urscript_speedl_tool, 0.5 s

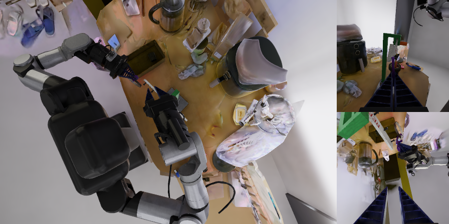R -55 836 135, -33 67 67, -93 -12 -34, 25. L -148 1037 225, 84 -1 -54, -54 -11 -83, 5. Camera 1347, 1 100 6, 100 -1 0

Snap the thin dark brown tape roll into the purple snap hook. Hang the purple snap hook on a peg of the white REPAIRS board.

speedl(in_tool([-0.014, 0.012, -0.007, 0.04, 0.22, 0.17]), a=5) # right
rq_move(193) # right
speedl(in_tool([-0.024, 0.033, 0.055, -0.25, 0.26, 0.13]), a=5) # left
rq_move(255) # left
